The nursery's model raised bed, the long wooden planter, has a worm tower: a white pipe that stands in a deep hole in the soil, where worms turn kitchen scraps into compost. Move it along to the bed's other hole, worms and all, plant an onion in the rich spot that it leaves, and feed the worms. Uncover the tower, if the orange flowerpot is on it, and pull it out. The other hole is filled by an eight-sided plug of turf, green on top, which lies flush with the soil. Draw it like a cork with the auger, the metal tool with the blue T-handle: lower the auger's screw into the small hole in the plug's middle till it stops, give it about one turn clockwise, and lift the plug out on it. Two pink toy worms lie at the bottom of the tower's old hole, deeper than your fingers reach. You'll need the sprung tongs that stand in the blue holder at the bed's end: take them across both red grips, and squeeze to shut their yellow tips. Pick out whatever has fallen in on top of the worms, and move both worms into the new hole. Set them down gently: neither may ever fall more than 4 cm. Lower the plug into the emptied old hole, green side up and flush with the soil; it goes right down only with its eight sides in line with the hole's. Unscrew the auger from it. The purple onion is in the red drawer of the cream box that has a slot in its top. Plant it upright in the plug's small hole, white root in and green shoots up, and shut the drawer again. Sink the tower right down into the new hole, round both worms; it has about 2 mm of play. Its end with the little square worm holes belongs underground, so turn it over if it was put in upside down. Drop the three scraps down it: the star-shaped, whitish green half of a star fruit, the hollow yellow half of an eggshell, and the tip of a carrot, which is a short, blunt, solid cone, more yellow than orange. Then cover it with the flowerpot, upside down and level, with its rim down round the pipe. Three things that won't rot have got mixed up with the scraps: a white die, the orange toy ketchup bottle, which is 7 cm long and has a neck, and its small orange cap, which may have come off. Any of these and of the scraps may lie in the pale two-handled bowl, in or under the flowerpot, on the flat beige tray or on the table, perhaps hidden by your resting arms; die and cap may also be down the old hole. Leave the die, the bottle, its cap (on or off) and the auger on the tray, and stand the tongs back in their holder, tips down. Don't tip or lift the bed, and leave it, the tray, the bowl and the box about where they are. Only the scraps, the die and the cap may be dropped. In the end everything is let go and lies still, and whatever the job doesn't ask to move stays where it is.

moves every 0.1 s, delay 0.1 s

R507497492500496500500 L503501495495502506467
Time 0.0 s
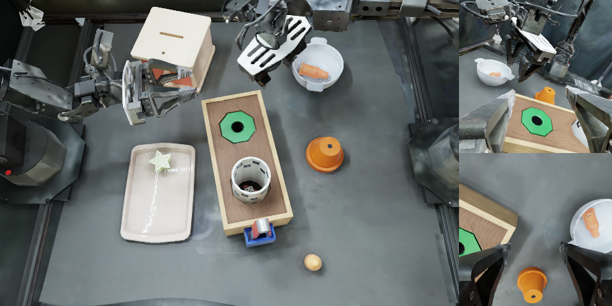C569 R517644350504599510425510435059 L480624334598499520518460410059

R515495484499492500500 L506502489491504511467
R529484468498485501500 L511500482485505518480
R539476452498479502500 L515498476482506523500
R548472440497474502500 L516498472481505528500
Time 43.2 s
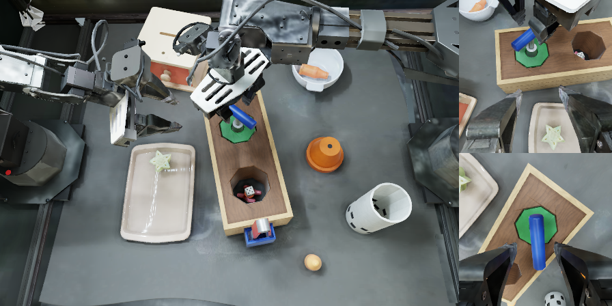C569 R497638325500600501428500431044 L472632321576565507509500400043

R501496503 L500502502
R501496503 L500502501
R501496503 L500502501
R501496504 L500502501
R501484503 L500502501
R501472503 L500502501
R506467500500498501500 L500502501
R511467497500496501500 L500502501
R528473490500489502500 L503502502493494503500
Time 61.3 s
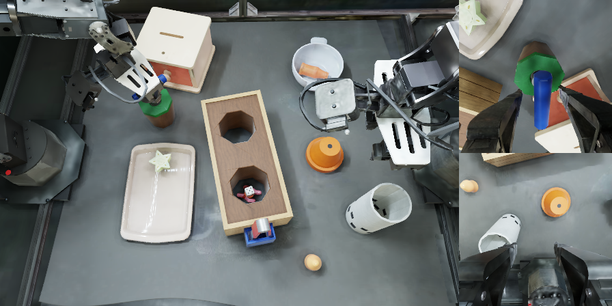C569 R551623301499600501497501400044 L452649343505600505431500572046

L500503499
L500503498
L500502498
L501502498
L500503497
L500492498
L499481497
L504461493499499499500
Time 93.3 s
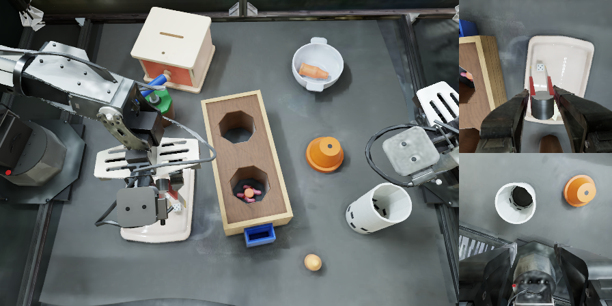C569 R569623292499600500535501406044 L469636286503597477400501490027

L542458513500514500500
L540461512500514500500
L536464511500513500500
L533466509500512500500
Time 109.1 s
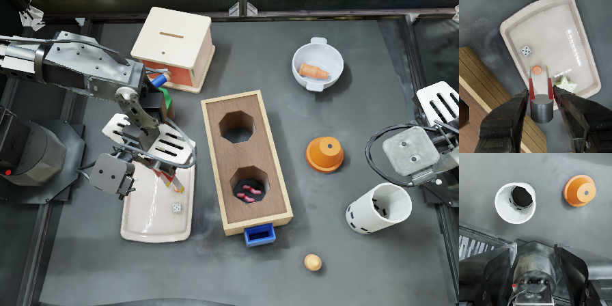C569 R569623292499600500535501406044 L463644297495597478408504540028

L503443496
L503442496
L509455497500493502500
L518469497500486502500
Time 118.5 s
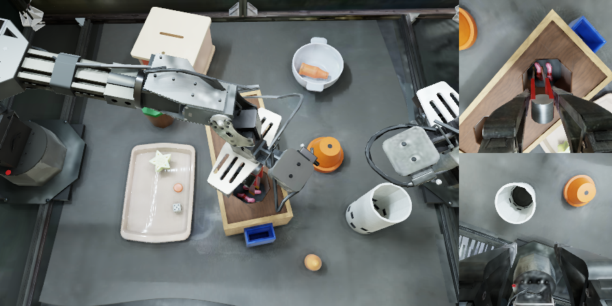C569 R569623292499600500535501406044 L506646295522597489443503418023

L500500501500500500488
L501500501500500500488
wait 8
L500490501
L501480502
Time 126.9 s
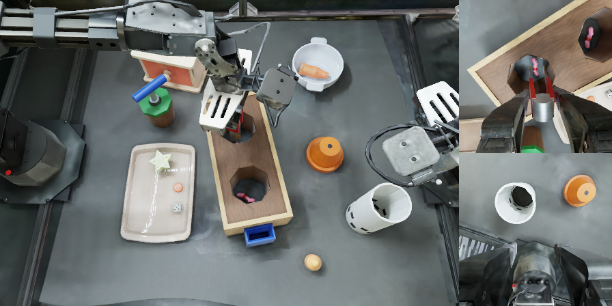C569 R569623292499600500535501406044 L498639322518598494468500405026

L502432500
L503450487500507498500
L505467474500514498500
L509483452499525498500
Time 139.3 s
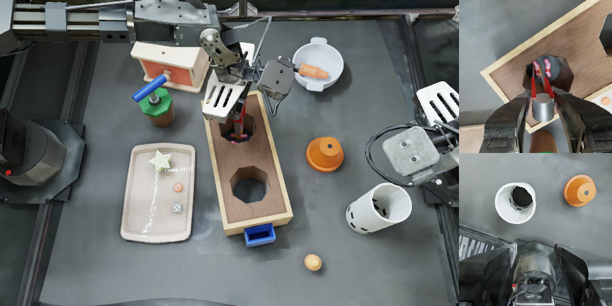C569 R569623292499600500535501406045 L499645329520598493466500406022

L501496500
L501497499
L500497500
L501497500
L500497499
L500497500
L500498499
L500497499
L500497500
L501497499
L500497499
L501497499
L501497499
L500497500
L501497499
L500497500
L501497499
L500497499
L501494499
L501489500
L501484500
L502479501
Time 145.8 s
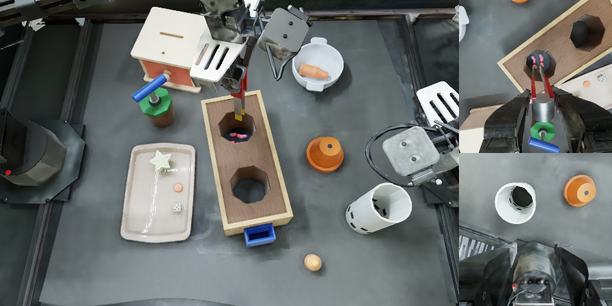C569 R569623292499600500535501406045 L500617324521597492458502409023

L513507431499534502500
L514509428500536502500
L513510427500536503500
L513509428500535502500
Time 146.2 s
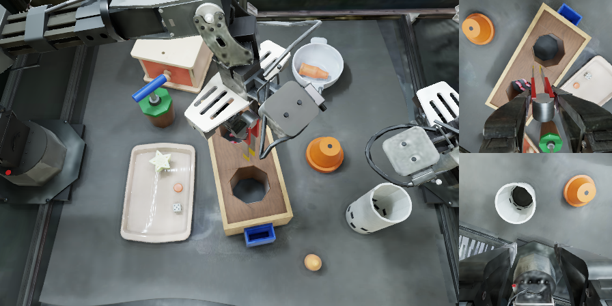C569 R569623292499600500535501406045 L504616301517597485425502434023

L512508430500535502500
L510509439500531502500
L509511448500527502500
L506521466500517502500
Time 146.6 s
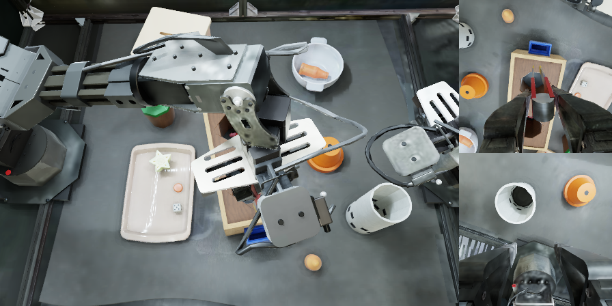C569 R569623292499600500535501406045 L507616277509598480405503468023

L504532481500510502500
L503534492500505502500
L501535498500502502500
L500522500
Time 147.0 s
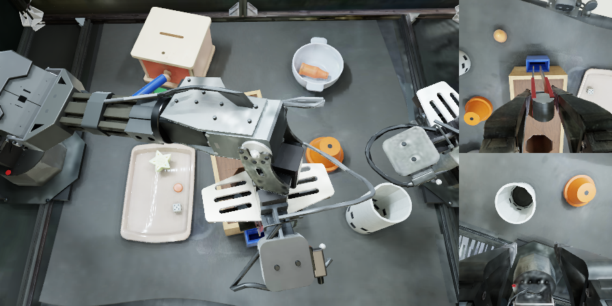C569 R569623292499600500535501406045 L509625270506598480402501480023

L499508501
L498501501
L498500500
L498500500
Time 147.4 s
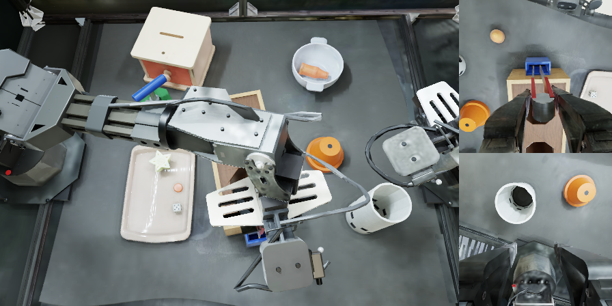C569 R569623292499600500535501406045 L509629270505598480402501480023

L497500501
L498499501
L498499501
L498499501
L498499501
L498499501
L498500501
L498499501
hold
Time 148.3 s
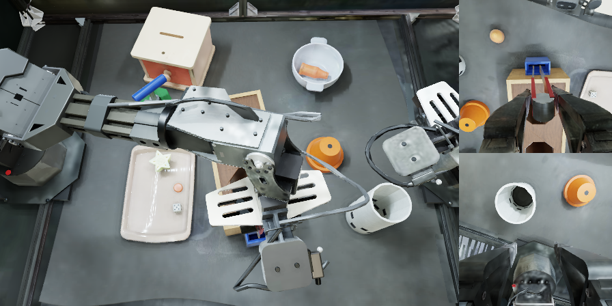C569 R569623292499600500535501406045 L509629270505598480402501480023

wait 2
L498506501
L497513501500502501500
L498511501
L499505500
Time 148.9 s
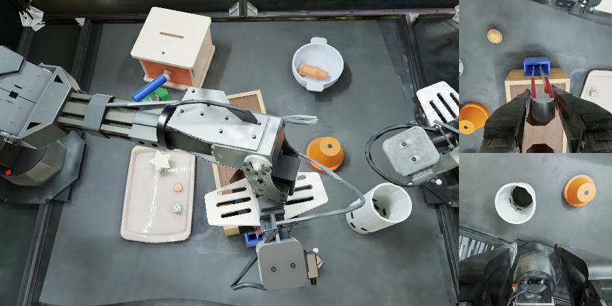C569 R569623292499600500535501406045 L508631270504598480402501482023

L499513500
L500525500
L500531500
L500531500
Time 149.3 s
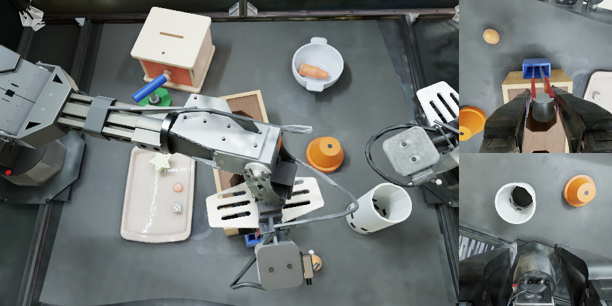C569 R569623292499600500535501406045 L508637270504598480402500482023

L499523500
L500517500
L500510500
L499505500
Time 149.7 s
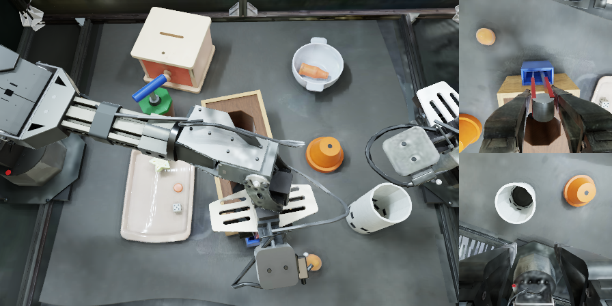C569 R569623292499600500535501406045 L508645270504598480402500482023

hold
hold
hold
hold
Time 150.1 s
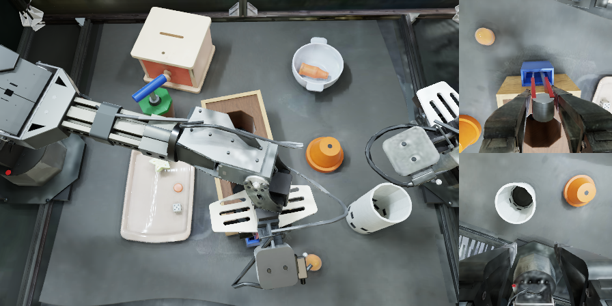C569 R569623292499600500535501406045 L508645270504598480402500482023

hold
L500500500500500500527
L500499500500500500527
L500500500500500500516
hold
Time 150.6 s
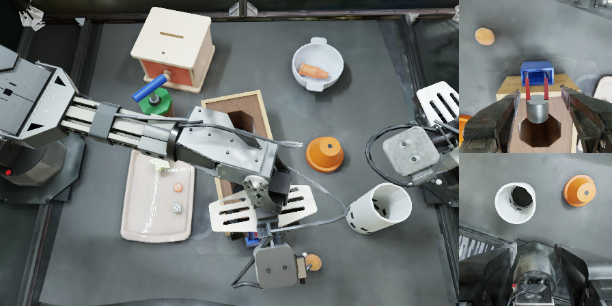C569 R569623292499600500535501406045 L508645270504598480402500482048

hold
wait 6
L499489502
L499478505
L499464507500499499500
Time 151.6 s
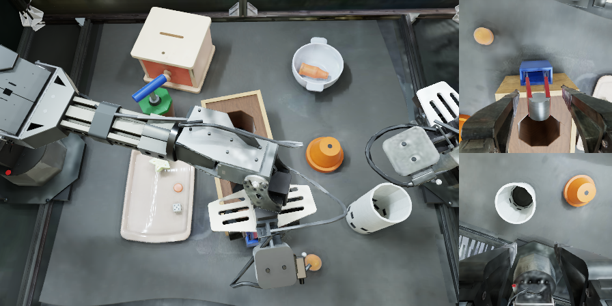C569 R569623292499600500535501406045 L507644270503598480402500483049

L500456510500497499500
L495460518500491500500
L490469526501485501500
L479483539501473503500
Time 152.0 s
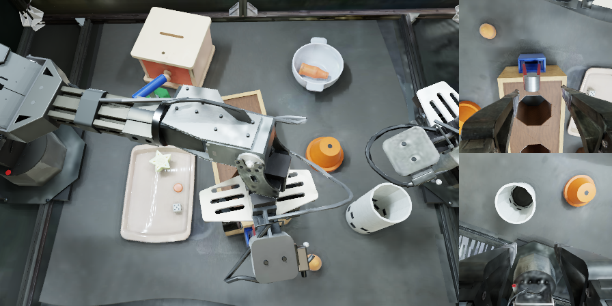C569 R569623292499600500535501406045 L505632273504598480402499478049

L468498548502465506500
L462505556503458507500
L458507558504456507500
L457509559504454507500
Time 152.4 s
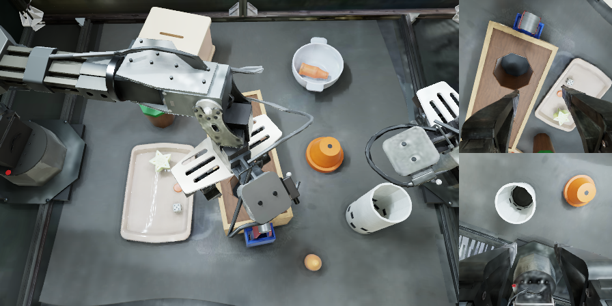C569 R569623292499600500535501406045 L494629289506599484421495439049

L457510558503454507500
L457512558503455507500
L458512557503455507500
L458512555503454507500
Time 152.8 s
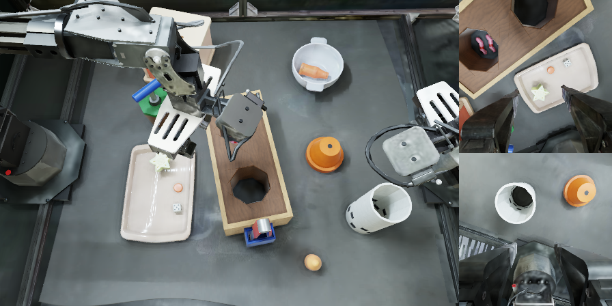C569 R569623292499600500535501406045 L479630308506599490466493406049

L459512554503454507500
L459512552503454507500
L460512552503454506500
L463512549503457506500
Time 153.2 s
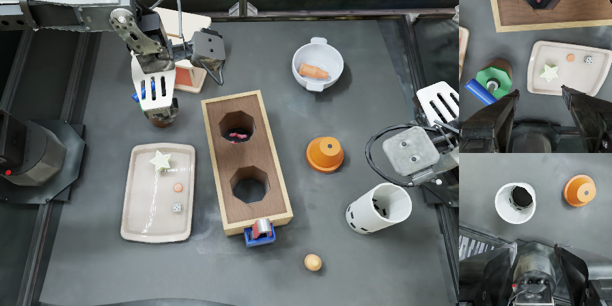C569 R569623292499600500535501406045 L465632326505600495523494403049

L466512545502459505500
L474511535501469505500
L481510525501478504500
L490509514501489504500
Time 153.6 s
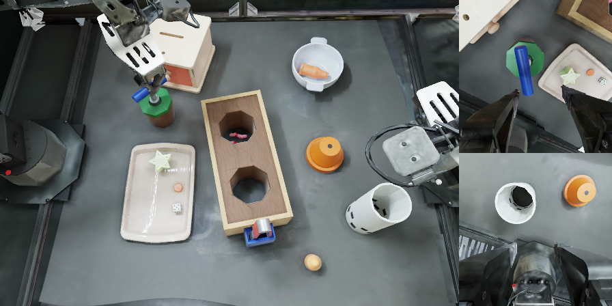C569 R569623292499600500535501406045 L454634340504600499563497423049

L495508508500495504500
L498507505500498504500
L498507505500498503500
L499508504500498503500
L499507505500498503500
L499508505500498503500
L498508505500498503500
L499508505500498503500
L498508504500498504500
L499507505500498503500
L499507504500498503500
L499507504500498503500
L498516507500499504493
L498524510500499503493
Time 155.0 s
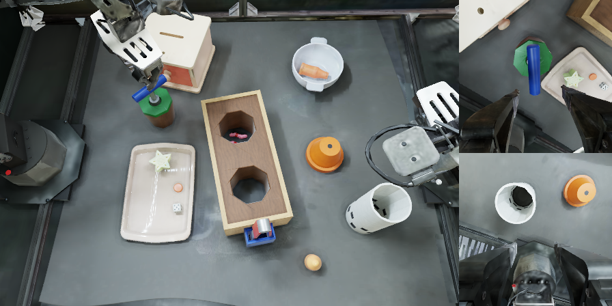C569 R569623292499600500535501406045 L453634342503600500568497426048

L498534510500499504495
L498540508499499504500
L499539505499499504500
L499537504499499504500
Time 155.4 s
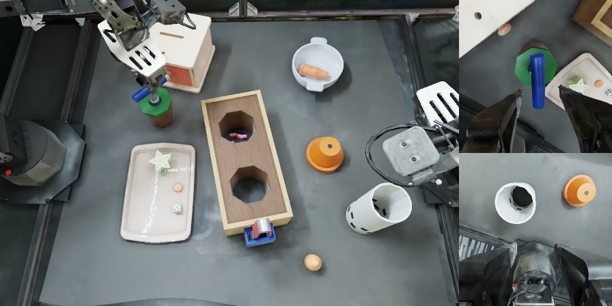C569 R569623292499600500535501406045 L453642343504600500568497426042

L498526503499499504500
L497516503499499504500
L497511503499499504500
L497511503499499504500
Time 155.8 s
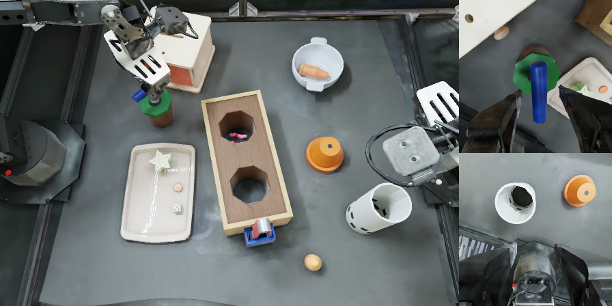C569 R569623292499600500535501406045 L453647343504600500568497426042

L497511503499499504500
L498511503499499504500
L498510503499499504500
L498511503499499504500
L498510504500499504500
L497511503499499504500
L497510504499499504500
L498510503499499504500
L497510503499499504500
L497511503499499504500
L497511503499499504500
L497514503499499504500
L496517504499499504500
L496517504499499505500
L497514504499499505500
L496512504499499505500
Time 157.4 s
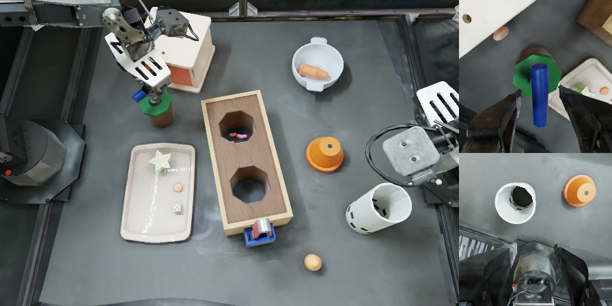C569 R569623292499600500535501406045 L453648344504600500568497427042

L497511503500500504500
L497511503499499504500
L497511503499499504500
L497511503499499504500
L497510504500499504500
L497511504499499504500
L496510503499499504500
L497510504500499504500
L496510503499499504500
L497510503499499504500
L497510502499499504500
L497510503499499504500
L497510503499499504460
L497510504499499504460
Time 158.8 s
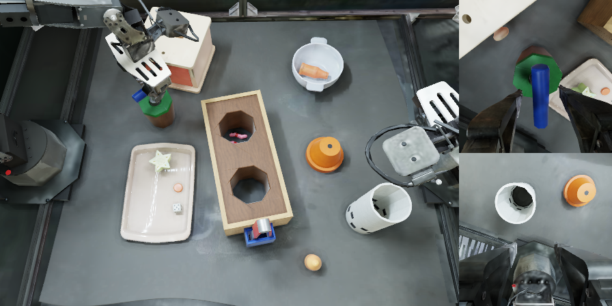C569 R569623292499600500535501406045 L453649344504600500568497427035

L497510503499499504472
L497510503499499504483
L497510503499499504483
L497510503499499504483
L497510503499500504490
L497510503499500504490
L497510503499499504490
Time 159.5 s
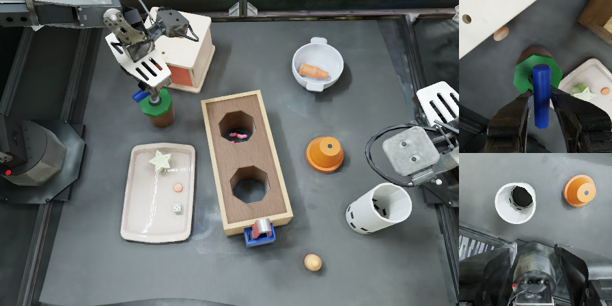C569 R569623292499600500535501406045 L453649344504600500568497426018

L497510503499499504490
L497510503500499504490
L497510503499499504490
L497498503499499504490
L498486503499500504490
L504466498500512503490
L513450494501523501490
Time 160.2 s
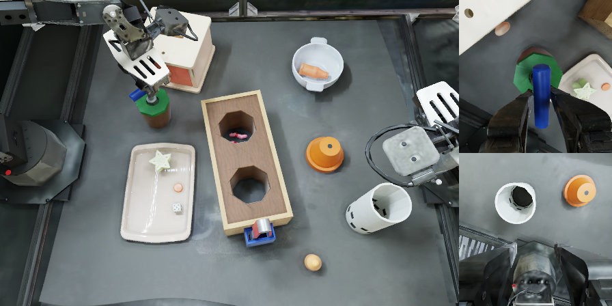C569 R569623292499600500535501406045 L452645343501600499566498425018

L517452488501531500490
L520461484501535500490
L522468484501539500490
L524472482501543500490
